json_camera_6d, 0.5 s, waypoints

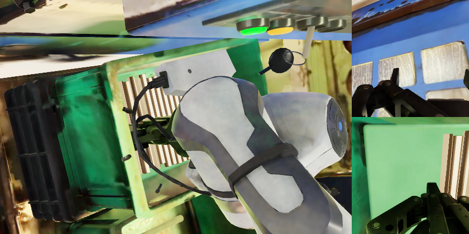R -76 22 889, -77 3 64, 62 -21 75, 0. L -391 -71 205, -49 -38 78, -73 -30 -61, 88. Camera 817, 68 -10 -73
{"right": {"position": [-0.076, 0.022, 0.889], "rotation": [-0.160, -0.977, -0.145, 0.623, -0.213, 0.752], "gripper": 0.000}, "left": {"position": [-0.391, -0.071, 0.205], "rotation": [-0.465, 0.876, 0.128, -0.735, -0.301, -0.608], "gripper": 0.088}}

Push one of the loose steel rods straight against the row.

{"right": {"position": [-0.072, 0.023, 0.874], "rotation": [-0.152, -0.978, -0.145, 0.629, -0.209, 0.748], "gripper": 0.000}, "left": {"position": [-0.391, -0.071, 0.205], "rotation": [-0.465, 0.876, 0.128, -0.735, -0.301, -0.608], "gripper": 0.088}}
